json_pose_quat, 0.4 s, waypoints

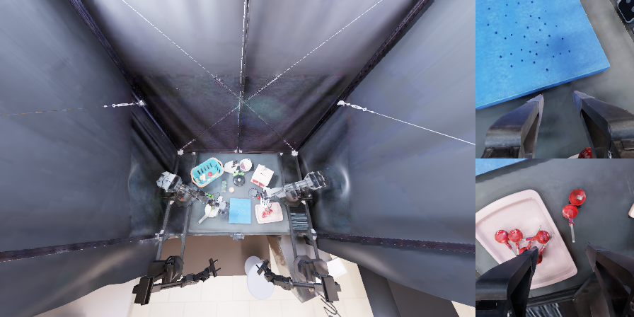R -67 -197 124, 0 -1 -100, 96 -28 0, 50. L -136 105 54, -26 -67 -69, -95 30 6, 32. Camera -252 44 1246, 44 -3 -90, 0 -100 3
{"right": {"position": [-0.067, -0.197, 0.124], "rotation": [0.002, 0.801, 0.599, -0.004], "gripper": 0.050}, "left": {"position": [-0.136, 0.105, 0.054], "rotation": [0.331, 0.554, -0.735, 0.208], "gripper": 0.032}}

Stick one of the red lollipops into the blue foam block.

{"right": {"position": [-0.053, -0.198, 0.114], "rotation": [0.006, 0.846, 0.533, -0.005]}, "left": {"position": [-0.145, 0.069, 0.042], "rotation": [0.368, 0.515, -0.730, 0.257], "gripper": 0.031}}
